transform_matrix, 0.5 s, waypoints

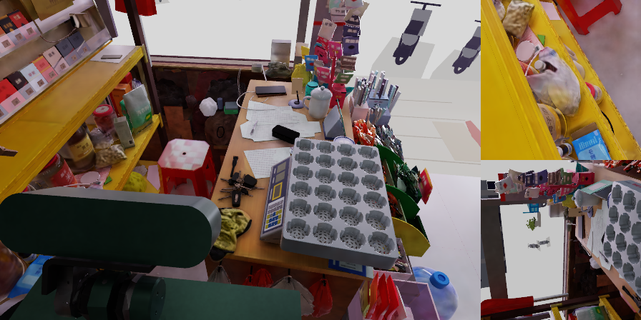R 193 -503 480, 96 -2 -28, -28 -1 -96, 72. L 377 446 402, 65 2 -76, -44 -80 -40, 72. Base. Camera -38 -110 772, 73 9 -68, 11 -99 -2
right matrix: -0.018 -0.280 0.960 0.193 -1.000 -0.013 -0.022 -0.503 0.019 -0.960 -0.280 0.480; gripper: 0.072
left matrix: 0.616 -0.442 0.652 0.377 -0.596 -0.803 0.020 0.446 0.515 -0.401 -0.758 0.402; gripper: 0.072
base: 0.000 0.000 0.000

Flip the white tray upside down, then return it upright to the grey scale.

base: 0.015 0.000 0.000
